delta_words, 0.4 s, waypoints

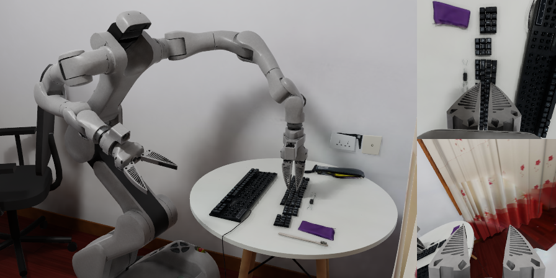R -148 598 1286, 77 35 -54, -63 28 -72, 119. L 331 790 1627, 4 100 -1, -94 4 33, 22. Base. Camera 842, 0 34 94, 100 0 0

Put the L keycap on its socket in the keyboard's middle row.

R tipaway 0 close 1 L left 26 down 13 away 20 tipaway 1 tipleft 2 open 1 B500500500
